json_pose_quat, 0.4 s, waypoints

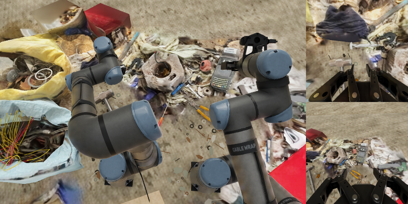R 374 -266 420, 48 0 -88, -1 -100 0, 88. L 455 271 108, 0 -1 -100, 51 -86 0, 44. Camera -105 10 1211, 37 5 -93, 6 -100 -2
{"right": {"position": [0.374, -0.266, 0.420], "rotation": [0.002, -0.969, 0.003, -0.248], "gripper": 0.088}, "left": {"position": [0.455, 0.271, 0.108], "rotation": [0.002, 0.965, 0.263, -0.002], "gripper": 0.044}}

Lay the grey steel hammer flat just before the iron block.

{"left": {"position": [0.350, 0.319, 0.072], "rotation": [0.000, 0.960, 0.280, 0.004]}}
